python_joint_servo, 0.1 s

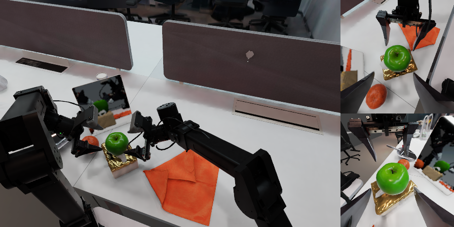R joints 53 143 121 -12 -49 -28, 279 282 116, -29 88 -37, 95 30 -3, 87. L joints 48 89 69 -84 44 113, 244 374 142, 34 -62 -71, -87 -49 1, 87. Camera -72 19 697, 66 21 -73, 30 -95 0
right.servo_j([0.919, 2.488, 2.103, -0.211, -0.860, -0.484])
right.gripper.move(0.087)
left.servo_j([0.846, 1.561, 1.207, -1.462, 0.767, 1.978])
left.gripper.move(0.087)

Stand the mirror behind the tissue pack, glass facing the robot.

right.servo_j([0.884, 2.331, 1.841, -0.081, -0.850, -0.464])
right.gripper.move(0.088)
left.servo_j([0.916, 1.592, 1.309, -1.500, 0.741, 2.016])
left.gripper.move(0.088)
